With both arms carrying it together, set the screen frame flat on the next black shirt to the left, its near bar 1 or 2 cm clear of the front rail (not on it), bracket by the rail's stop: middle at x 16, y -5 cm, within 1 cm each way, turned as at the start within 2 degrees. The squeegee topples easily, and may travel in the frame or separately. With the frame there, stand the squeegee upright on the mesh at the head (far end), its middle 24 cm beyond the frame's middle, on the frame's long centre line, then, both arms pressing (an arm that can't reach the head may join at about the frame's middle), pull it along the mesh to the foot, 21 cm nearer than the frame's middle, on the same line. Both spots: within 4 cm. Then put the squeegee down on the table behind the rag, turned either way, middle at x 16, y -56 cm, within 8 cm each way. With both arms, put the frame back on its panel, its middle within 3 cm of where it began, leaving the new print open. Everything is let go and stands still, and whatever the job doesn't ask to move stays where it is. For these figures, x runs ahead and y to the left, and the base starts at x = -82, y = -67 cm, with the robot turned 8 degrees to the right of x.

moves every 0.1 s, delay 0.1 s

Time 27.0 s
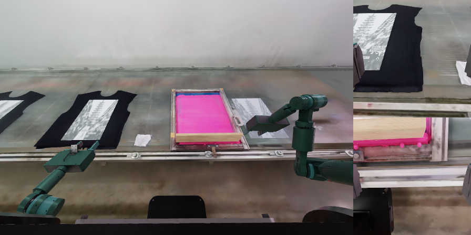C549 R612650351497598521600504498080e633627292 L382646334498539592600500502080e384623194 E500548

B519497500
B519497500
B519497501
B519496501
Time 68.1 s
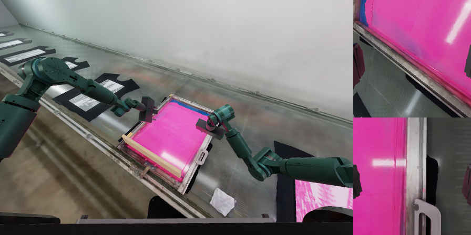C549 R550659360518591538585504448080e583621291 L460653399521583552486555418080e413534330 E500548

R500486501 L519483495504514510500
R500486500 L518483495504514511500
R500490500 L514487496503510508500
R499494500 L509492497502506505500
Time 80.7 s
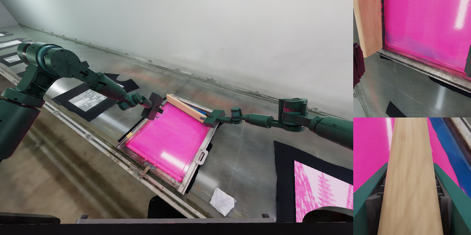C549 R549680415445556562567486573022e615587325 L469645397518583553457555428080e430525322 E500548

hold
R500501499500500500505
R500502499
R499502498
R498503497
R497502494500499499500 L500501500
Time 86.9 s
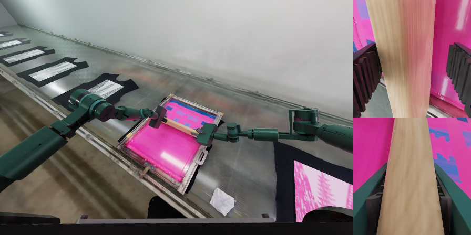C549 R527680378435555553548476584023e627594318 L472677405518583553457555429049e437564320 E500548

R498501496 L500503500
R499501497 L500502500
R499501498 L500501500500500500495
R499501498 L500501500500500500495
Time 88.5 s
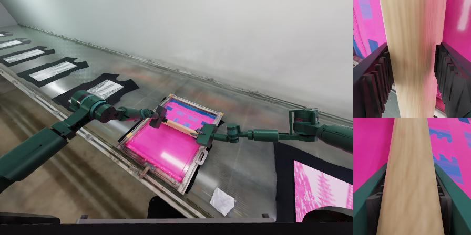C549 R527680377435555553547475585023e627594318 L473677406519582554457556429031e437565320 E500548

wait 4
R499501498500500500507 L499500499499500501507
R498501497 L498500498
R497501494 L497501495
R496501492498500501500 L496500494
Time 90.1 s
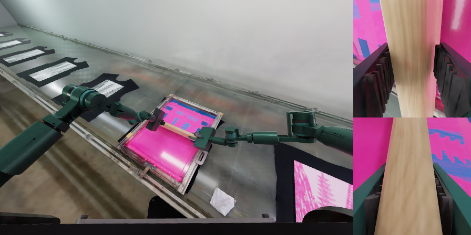C549 R522680369434555552547476585024e627596317 L468677398517584552456553428030e431557324 E500548

R494501489497501502500 L494500491498501501500
R493501488497501502500 L494500491
R493501489497501502500 L494500492
R494501489497501501500 L494500492499500501500
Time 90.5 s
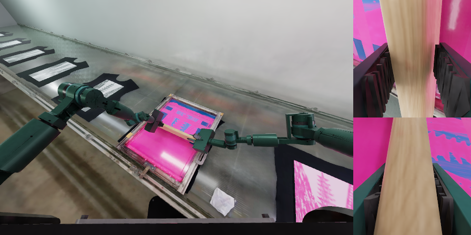C549 R520680366434555551547478585024e626598316 L466677394517585550455552427030e429554326 E500548

R494501489497502502500 L494500492
R493501489497501502500 L494500491
R494501489497501501500 L494500491499501500500
R494501489497501502500 L494501491
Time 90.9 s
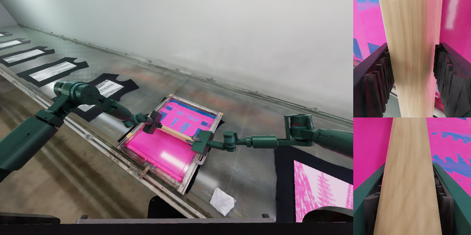C549 R517680362433555550548480586024e626599315 L464677390516586549454550427030e426552327 E500548

R494501489497501502500 L495500492499500501500e498495501
R494501489497501501500 L495500492e501494500
R493501488497501502500 L494500491499501501500
R493501489497501502500 L494500491
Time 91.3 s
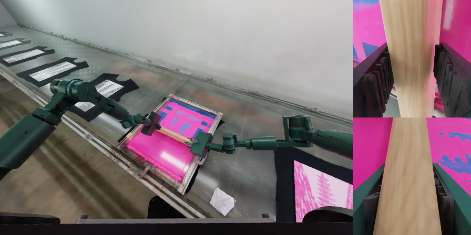C549 R515680358433555550548481586024e625601314 L462677387516587547454549426030e424550328 E500548

R494501489497501502500 L494500491499501501500
R494501489497502502507 L494500491
R494501488497502501500 L494500492499500501500
R493502488497501501500 L494501491
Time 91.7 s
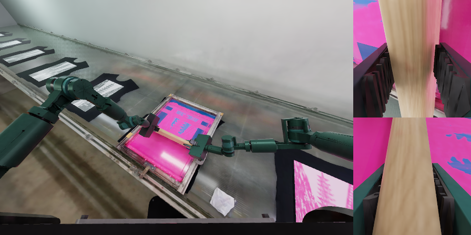C549 R513680354433555549549483586025e624602313 L460677384515587546453548426030e422549329 E500548

R494501490497501502500 L495500491498500500500
R494501489497501502500 L494500492
R494501489497501501500 L494500491
R494501489497501501500 L494500491499501501500
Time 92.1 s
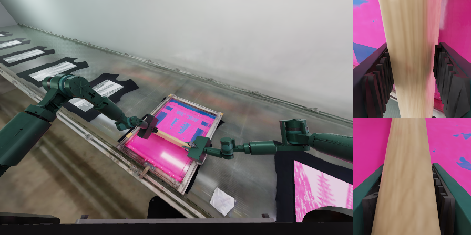C549 R510680350433556548549485586025e623604312 L457678380515588545453546425030e420547329 E500548

R494501488497501502500 L494500492
R494501489498501502500 L494500492499500501500
R494502489497501502500 L494500491
R494502489497501501500 L495500491499500501500
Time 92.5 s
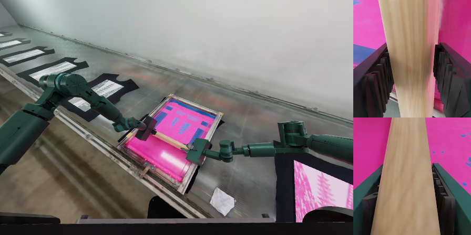C549 R508680347432555548549486586025e622606311 L455678376514589543452544424030e418546330 E500548

R494501489497501501500 L494501491
R494501489497501502500 L495500491499501500500
R494501489498501502500 L494500492
R494501489 L494500492499500501500
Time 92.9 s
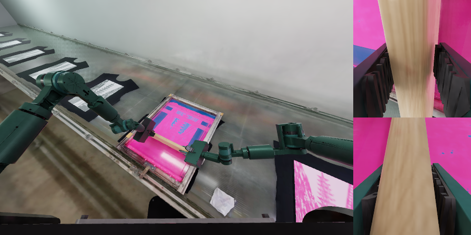C549 R505680343432555548550488586025e620607310 L453678372514590542451543424030e417545330 E500548

R494501488497501501500 L494501491
R493501488496501501500 L494500491499500501500
R494501489497501502500 L494500491
R494501489497501502500 L494500491499501501500
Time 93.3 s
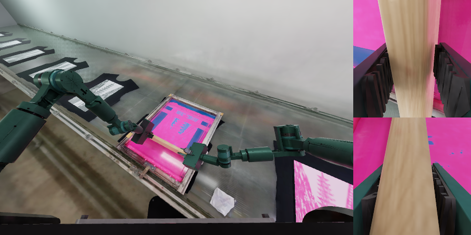C549 R503680339431556547550490586026e619609308 L451678369513590541451541423030e415544331 E500548

R494501490497501501500 L495500492
R494501489497501501500 L495500492
R496501492 L496500495499500500500
R497501493 L497500496
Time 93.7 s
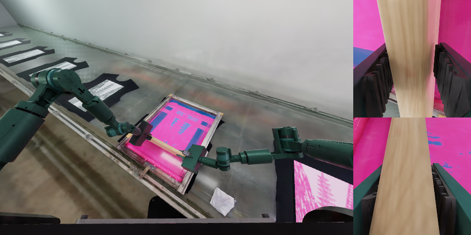C549 R501680335431556546550491586026e618610307 L449678366512591540450540423030e414543331 E500548

R496501492 L497500495
R496501493498501502500 L496500495499500501500
R497501495 L497500497
R498501494 L498500497
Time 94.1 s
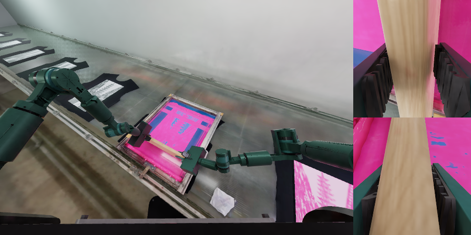C549 R500680333431555546551492586025e617612306 L448678364512592538450539423030e413542331 E500548

R497501494 L497500496
R497501494497500501500 L497500496
R497501494497500501500 L498500496
R497501495 L498500497
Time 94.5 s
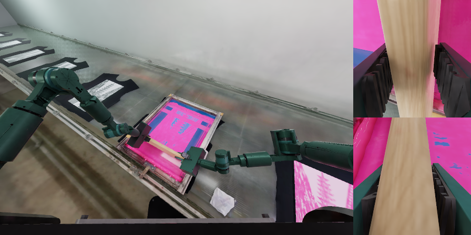C549 R499680332430556546550493586025e616612306 L447678362511592538450539422030e413542331 E500548

R498501495 L498500497
R498501495 L498501497499501500500
R498501495 L498500498
R498501496 L498500498
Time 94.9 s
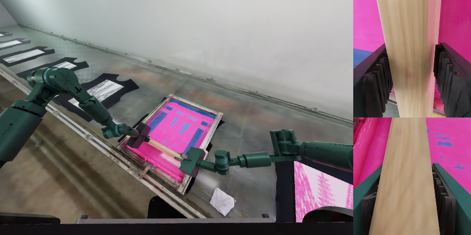C549 R498680331430556545550493586025e616612305 L446678361512592538450538422030e412542331 E500548

R498501496 L499500497
R498501496 L499500498
R498501496 L498501498
R499501496 L498500498
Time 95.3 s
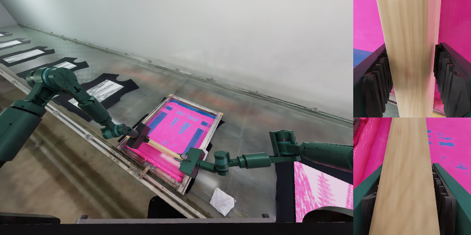C549 R497680330430556545550493586025e615613305 L445678361512592538450538423030e411542332 E500548

R499501496497501501500 L499500498
R499501496497501501500 L499500498
R498501495 L498500498499500501500
R498501495 L498500497
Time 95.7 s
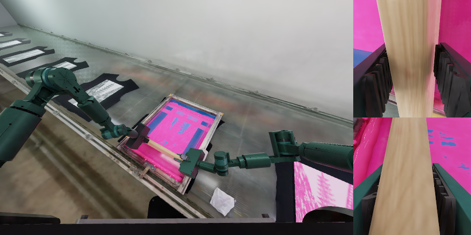C549 R497680329430556545551494586025e615613305 L445678360511592537450537422030e411542332 E500548

R499501496 L499500498
R499501497 L499500499
R499501498
R500501498
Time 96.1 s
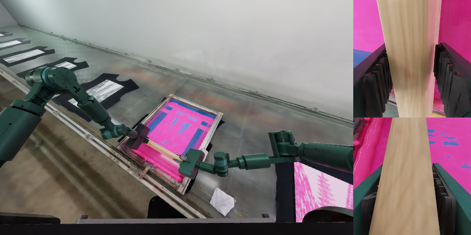C549 R496680328430556545551494586025e615613304 L445678359511592537450537422030e411542332 E500548

R500501498
R499501498
R500501498
R500501498
R499501498
R500501498
R500501498498501501490 L499500499500500500540
R500501498 L499500499500500500540
R500501498500500500478 L500499500500500500540
R500501499500500500478 L499498501500500500529
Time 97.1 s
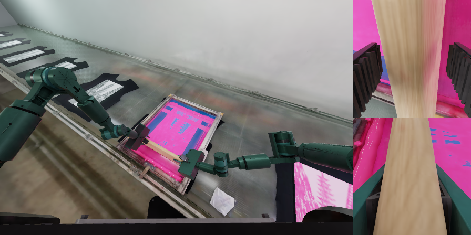C549 R496680328430556544551496586022e615614304 L445678358511593536449537422062e411541332 E500548

R500500499499500500478 L497493501500500500518
L496488501500500500507
R500498499 L496486501
R500496500 L496486501
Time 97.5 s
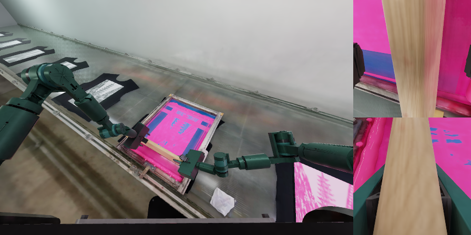C549 R496680327430556544552498585022e615613304 L443674358511593536449536422080e410538331 E500548

R500495500 L496486501
R500494500 L496486501
R499494500 L496486501
R499495501 L495486501
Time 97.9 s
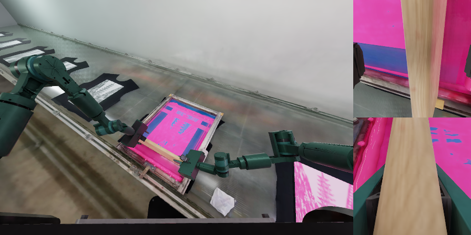C549 R497679326430557544552498585022e615613305 L442669359511593536449536422080e409533331 E500548

R500495501 L496487501
R501480503500500502490 L492472502
R503465505 L488458503
R504463509499500502490 L487452505
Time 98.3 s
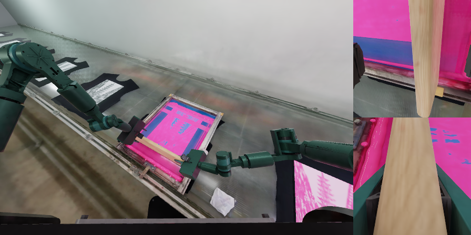C549 R499673326430557543552499585022e617609308 L439657359511593536448536422080e405521328 E500548

R504467511 L487453504
R505470511 L486452504
R505472512500500501490 L487452504
R504479509 L491465503
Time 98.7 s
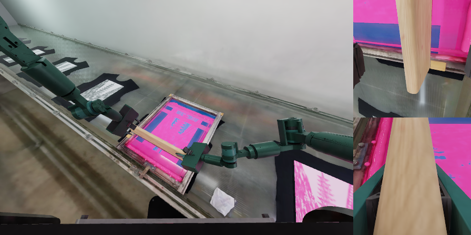C549 R500662330430557542552501585022e620602314 L433640360511593536448536422080e401505322 E500548

R502486507 L494478502
R501493503 L497491500
R499497501 L500497501
R499498500
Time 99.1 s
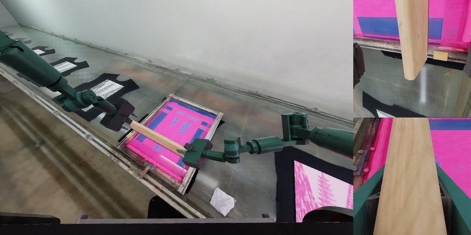C549 R502657332430557543552501585022e621599317 L432632361511593536449537422080e400497317 E500548

hold
R499498501
R499498501
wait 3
R501501500499501500490e501502499
R506505501499504500490e502506495
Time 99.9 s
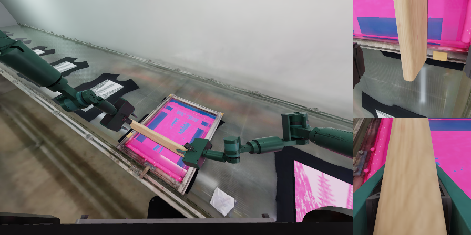C549 R502657332430557543552501585022e622600316 L432632361511593536449536422080e400497317 E500548

R513510502500508499490e502512491
R521513503500511497490e503517486
R528514504499515497490e504521481
R536515505499520498490e505525476
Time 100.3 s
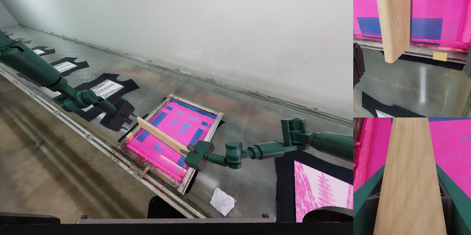C549 R508661333437559551563500577022e623604312 L432632361511593536449536422080e400497317 E500548

R544515504500523498490e506527471
R552512502500525498490e507527467
R560509500500528498490e508526464
R568506497500531499490e508525462
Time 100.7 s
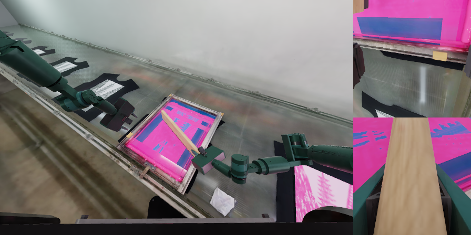C549 R528666335461560570586498551022e626615299 L432632361511593536449536422080e400497317 E500548

R574504492500533500490e509522460
R576502485501532500490e509519460
R578498479502532500490e509516460
R575496474501531500490e508513462
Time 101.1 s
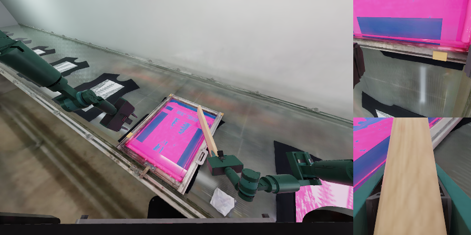C549 R563666330502558581600498499022e630624281 L432632361511593536449536422080e400497317 E500548

R569496471501529499490e507510466
R561495470502525499490e507508469
R549495473502520500490e507505475
R536497478501515499490e505503482
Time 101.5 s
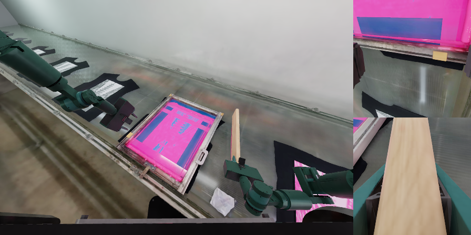C549 R589663318532556576593499462022e632628269 L432632361511593536449536422080e400497317 E500548

R521498487500509499490e502502490
R509499495500503500490e501501496
R502500499
hold
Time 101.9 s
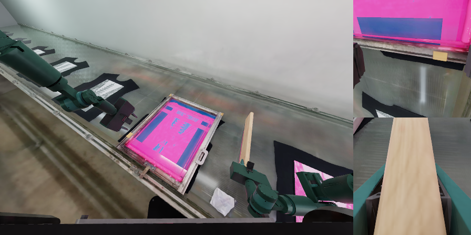C549 R594663315538556574590499455022e633629265 L432632361511593536449536422080e400497317 E500548

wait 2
R501506500
R501512500
R501514500
R501513500499501499490e499499506
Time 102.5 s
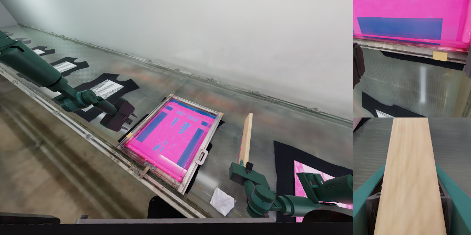C549 R594666315538556574590499455022e634629265 L432632361511593536449536422080e400497317 E500548

R500513500e498499508
R500509501
R500509500
R501510500
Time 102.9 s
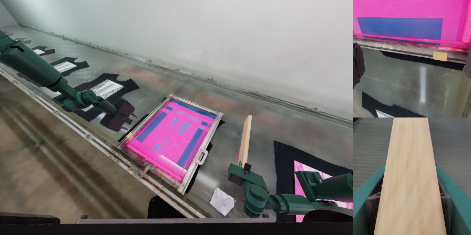C549 R594671316538556574589498455022e633628266 L432632361511593536449536422080e400497317 E500548

R500509499
R500508500e500499507
R501508500e500498508
R501507500
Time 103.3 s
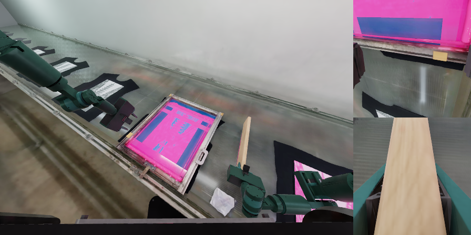C549 R594675315539556573589498455022e633628267 L432632361511593536449536422080e400497317 E500548

R500505500
R500504500
R500505500
R500505500
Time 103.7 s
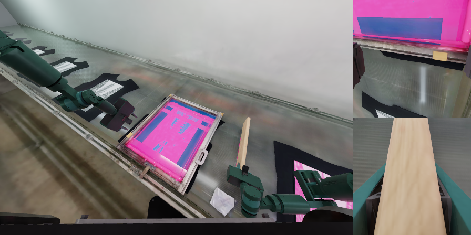C549 R595677315539556573589498455022e633628267 L432632361511593536449536422080e400497317 E500548

R501504500
R501504500e500499506
R500504500e499499507
R500503500
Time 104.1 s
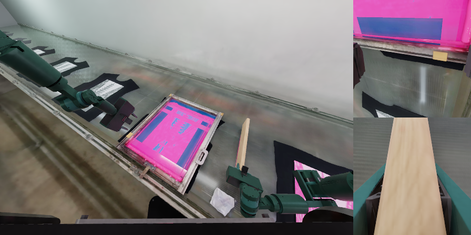C549 R594679315539556573589498455022e633628268 L432632361511593536449536422080e400497317 E500548

R501502500
R500502500
R500503500
R501503499
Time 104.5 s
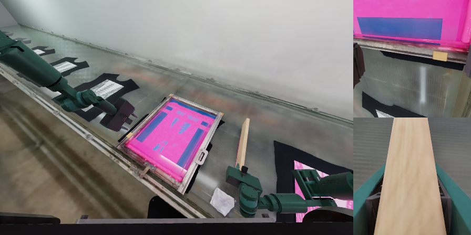C549 R594680316539556573589498455022e633628268 L432632361511593536449536422080e400497317 E500548

R501502499
R500502500
R500502500
R500502500
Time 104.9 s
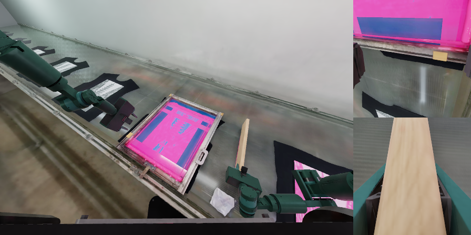C549 R595681315539556573589498455022e633628268 L432632361511593536449536422080e400497317 E500548

R501503500e500499505
R501503500e500499506
R500502500
hold
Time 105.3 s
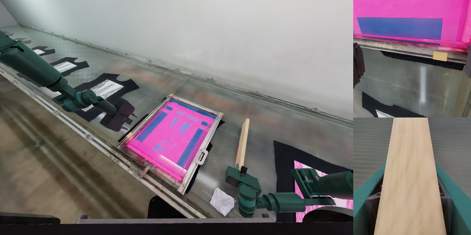C549 R595681316539555574589498454022e632628269 L432632361511593536449536422080e400497317 E500548

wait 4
R500501499500500500526
R500501499500500500526
R500500500500500500521
R500500500500500500509
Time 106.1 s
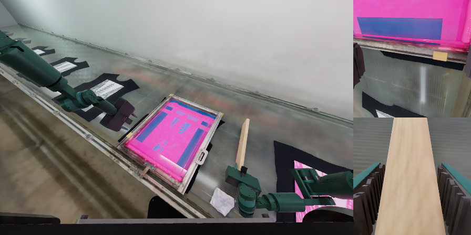C549 R595681316539555574589499454048e632628269 L432632361511593536449536422080e400497317 E500548

hold
hold
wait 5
R500494500500500500532
R500487501500500500532
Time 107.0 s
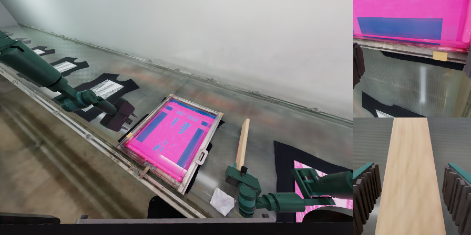C549 R595681316539555574589498454057e633627270 L432632361511593536449536422080e400497317 E500548

R503473505500500500523
R505461509500500500511
R507458514
R509461518
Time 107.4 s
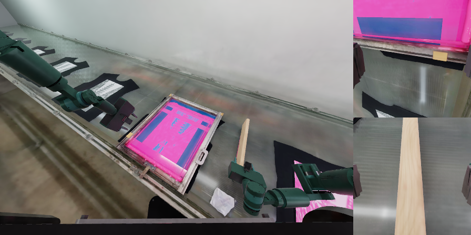C549 R596668319539555574589498454080e634626275 L432632361511593536449536422080e400497317 E500548

R508470516e505486530
R507479514e504486528
R503489509
R501498502
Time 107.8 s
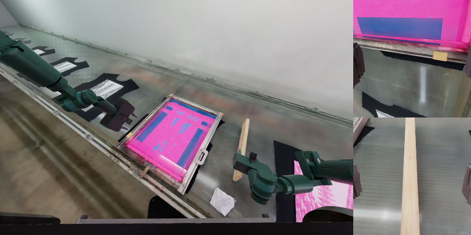C549 R599656326539555574589499454080e636621285 L431632361511593536449536422080e400497317 E500548

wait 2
R499501502e499500500
R494502509e495502501
R487502519500501499500e489504502
R482503528e482506503
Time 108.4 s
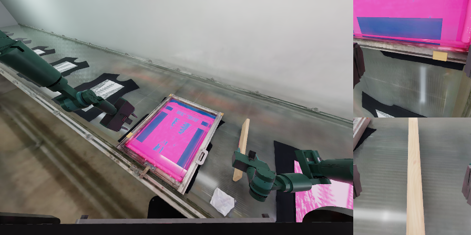C549 R597657329540555573589497454080e633621286 L432632361511593536449536422080e400497317 E500548

R479504535499502500500e478506504
R478504541498503500500e473507504
R477505547497504500500e469507505
R478506548495504501500e466505506
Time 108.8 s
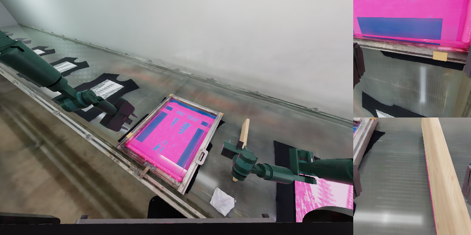C549 R588659346543556570587495451080e623624287 L432632361511593536449536422080e400497317 E500548

R479507550493503503500e464504506
R482509549492503504500e463502506
R484512545491503506500e461500507
R484515541489503508500e461498507
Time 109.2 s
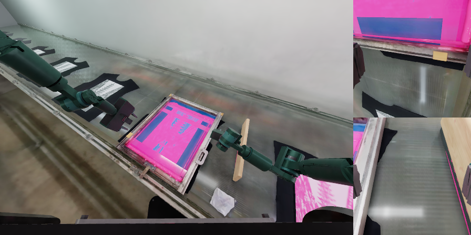C549 R581662365544565562585493448080e610625289 L432632361511593536449536422080e400497317 E500548

R484519535488502509500e461496507
R484521528489501510500e464495506
R483522522490501511500e467494505
R481523517490500512500e469493504
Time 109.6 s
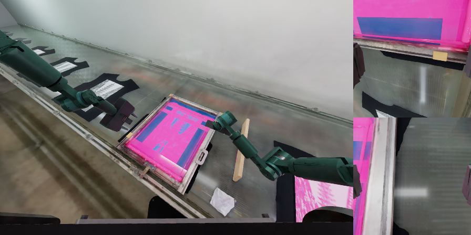C549 R574672380534581547585495447080e593623292 L432632361511593536449536422080e400497317 E500548

R480522511491499512500e473493504
R480520507493499511500e478493503
R483516504495499508500e483494502
R486512502496500506500e487495502
